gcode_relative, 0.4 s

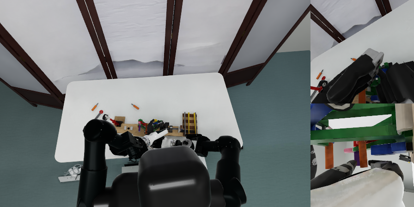R 361 45 88, 58 69 43, 3 51 -86, 20, tips -18 142 185, -14 179 189, -25 143 149, -46 148 144, -68 151 138. L 395 -15 175, 89 16 -43, -9 -85 -52, 26, tips 44 119 189, 45 184 194, 49 130 149, 69 135 140, 89 138 130. Camera -7 12 1143, 47 -3 -88, -7 -100 0

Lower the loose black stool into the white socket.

T1 G91 G1 X-25.8 Y16.5 Z8.5 A0.0 B0.0 C0.0 S27.5
T2 G91 G1 X9.5 Y-11.4 Z28.6 A-0.9 B0.4 C1.7 S35.4
T2 M100 (thumb) -0.1 -1.1 0.1
T2 M100 (index) -0.2 1.3 -0.1
